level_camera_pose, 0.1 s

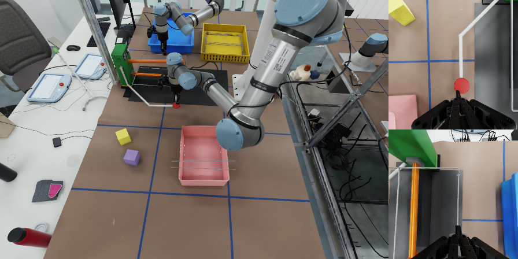R -196 865 1277, 0 100 -1, 6 1 100, 4. L -83 899 832, 0 100 0, 6 0 100, 0. Camera 1007, 2 82 58, 100 -2 0
R451716569500600499506501600004 L479725458500600500506500600000

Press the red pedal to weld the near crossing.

R473716569500600499506501600000 L487712438500600500505500600015
